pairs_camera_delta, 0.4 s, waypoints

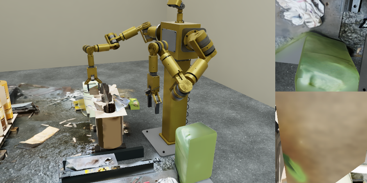R -393 -6 2184, 2 91 42, -98 9 -17, 81. L 93 116 1440, 2 94 34, -35 -31 88, 91. Camera 1161, 0 -94 -34

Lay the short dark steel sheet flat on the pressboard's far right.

R: position x=+5 y=+30 z=+11 rotation rx=+0.1 ry=+0.1 rz=-0.5 grip=-14 | L: position x=+0 y=+0 z=+2 rotation rx=+0.1 ry=-0.1 rz=+0.0
